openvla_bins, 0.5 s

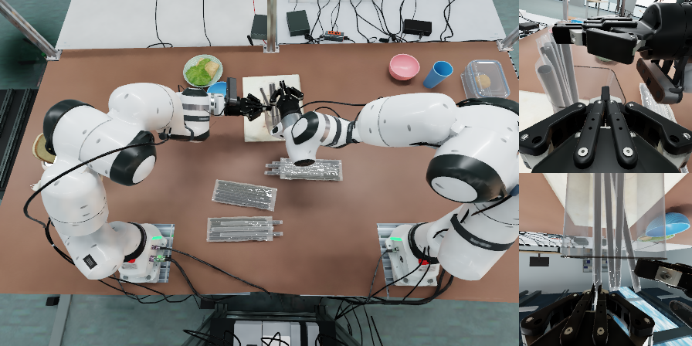R 87 -340 962, -17 -88 45, -98 18 -2, 9. L 35 -256 990, 98 2 18, 7 88 -48, 0. Camera 1051, -3 -31 -95

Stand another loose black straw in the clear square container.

129 132 126 128 128 128 76 128 128 128 128 128 128 1
